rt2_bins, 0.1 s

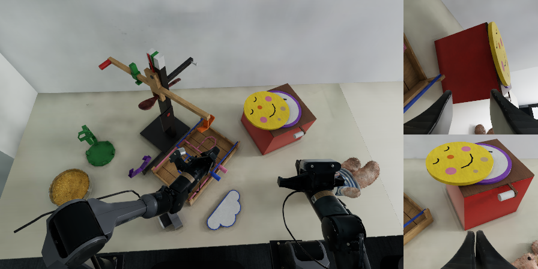R 219 -303 279, 84 -5 -54, -6 -100 1, 0. L 315 -68 186, 73 -63 -28, -3 -43 90, 31. Camera -3 4 895, 48 -5 -88, -7 -100 2

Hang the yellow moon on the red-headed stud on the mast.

0 128 128 128 128 128 128 255 133 118 127 121 129 129 179
